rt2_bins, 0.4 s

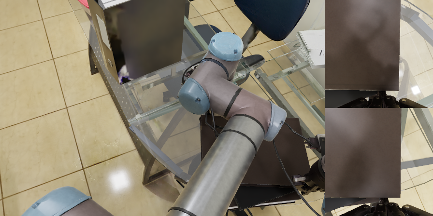R 253 -439 86, -2 1 -100, -42 -91 -1, 0. L 574 -309 85, 2 -1 -100, 42 91 0, 0. Camera 204 -3 871, 48 -19 -86, -38 -92 -1

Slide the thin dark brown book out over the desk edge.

0 136 115 128 127 127 150 255 121 141 128 129 129 150 254
